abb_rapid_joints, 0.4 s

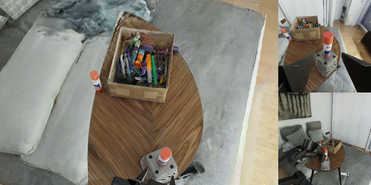R joints -9 29 35 -37 0 0, 231 -36 199, 85 -13 -50, -15 -99 0, 59. Camera 152 0 811, 43 7 -90, 17 -98 0
MoveAbsJ [-9.1,28.9,35.1,-36.5,-0.3,-0.4], vmax, fine, tool0;
g_MoveTo 58.6;

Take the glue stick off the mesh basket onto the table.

MoveAbsJ [-10.2,27.5,33.7,-36.4,-1.4,-0.6], vmax, fine, tool0;
g_MoveTo 54.9;
